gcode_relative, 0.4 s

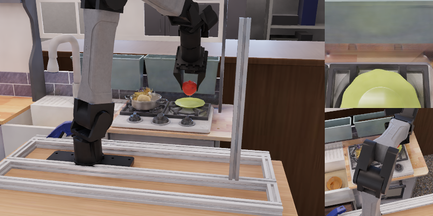R 348 -190 91, 56 3 -83, 1 -100 -3, 41. Camera -677 -299 379, 93 17 -33, 18 -98 0

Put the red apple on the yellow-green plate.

G91 G1 X0.7 Y-0.2 Z0.2 A0.0 B-0.1 C0.0 S29.4
